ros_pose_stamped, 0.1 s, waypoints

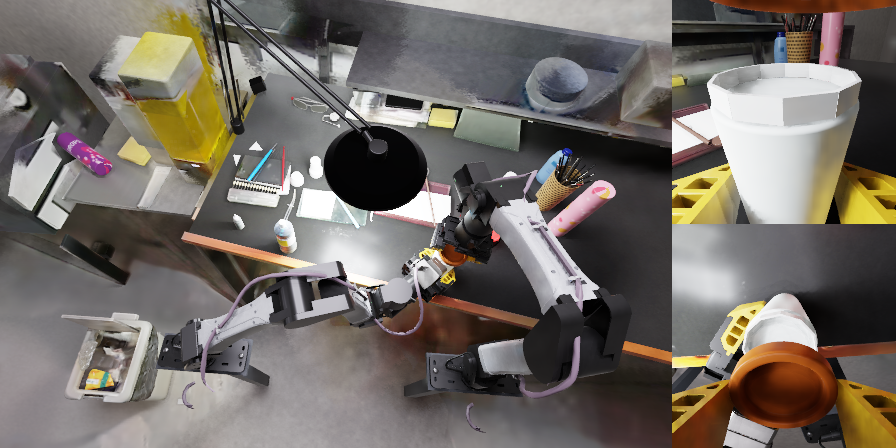R 243 -249 150, 1 3 -100, -27 -96 -3, 62. L 251 -243 51, 66 -75 -2, -75 -66 -1, 54. Camera -99 -1 908, 46 3 -89, 7 -100 0
right_pose: {position: {x: 0.2432, y: -0.2485, z: 0.1495}, orientation: {x: -0.990, y: 0.137, z: -0.006, w: 0.014}}
right_gripper: {position: 0.0622}
left_pose: {position: {x: 0.2513, y: -0.2433, z: 0.0511}, orientation: {x: 0.649, y: -0.297, z: 0.640, w: 0.284}}
left_gripper: {position: 0.0543}

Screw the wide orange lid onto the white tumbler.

right_pose: {position: {x: 0.2421, y: -0.2537, z: 0.1372}, orientation: {x: -0.991, y: 0.133, z: 0.001, w: -0.001}}
right_gripper: {position: 0.0510}
left_pose: {position: {x: 0.2455, y: -0.2475, z: 0.0514}, orientation: {x: 0.648, y: -0.301, z: 0.637, w: 0.290}}
left_gripper: {position: 0.0429}
